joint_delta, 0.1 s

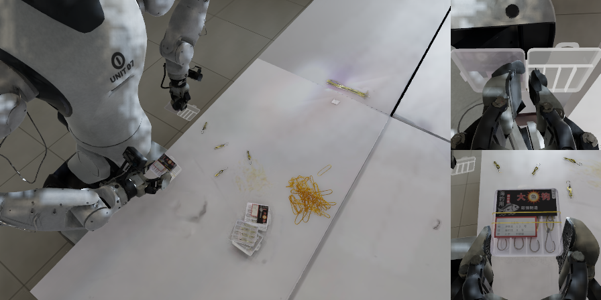R joints -104 -45 55 -112 -86 -32 -10, 174 -2 91, 17 95 -26, 99 -17 0, 73. L joints 87 -4 -2 -131 -83 -6 34, 0 295 9, 8 -14 -99, 100 0 8, 5. Camera 650 -337 979, -33 47 -82, 82 57 0

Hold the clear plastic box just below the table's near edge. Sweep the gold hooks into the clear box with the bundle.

R500500500500500500500460 L506451506524527480524495
